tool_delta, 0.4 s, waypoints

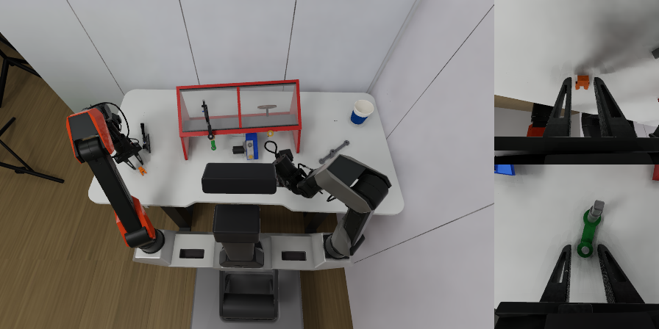R 121 873 434, -14 79 60, 98 0 22, 31. L -441 870 483, 20 95 -23, 76 -1 65, 25. Camera 892, -1 87 48, 100 2 0

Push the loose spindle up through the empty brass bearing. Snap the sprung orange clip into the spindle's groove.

R500501507500500499499 L499500505500500500501
